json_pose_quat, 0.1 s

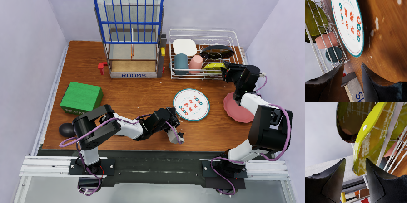R 473 -322 180, 96 0 -29, -29 0 -96, 35. L 260 -68 61, 50 -72 -48, -27 40 -88, 30. Camera -168 68 934, 49 -3 -87, 1 -100 5
{"right": {"position": [0.473, -0.322, 0.180], "rotation": [0.421, -0.569, 0.568, -0.420], "gripper": 0.035}, "left": {"position": [0.260, -0.068, 0.061], "rotation": [0.151, -0.254, 0.822, -0.486], "gripper": 0.030}}

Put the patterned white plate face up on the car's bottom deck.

{"right": {"gripper": 0.036}, "left": {"position": [0.259, -0.068, 0.059], "rotation": [0.156, -0.255, 0.815, -0.496]}}
